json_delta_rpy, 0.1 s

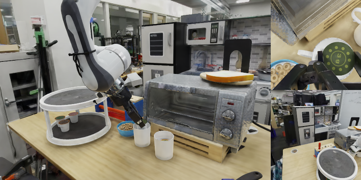R 540 -74 102, 34 -40 -85, -75 -66 1, 49. Camera -31 -427 433, 81 52 -28, 53 -85 -5

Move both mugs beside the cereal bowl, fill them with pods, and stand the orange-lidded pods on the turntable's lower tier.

{"arm": {"grip": 0.35}}
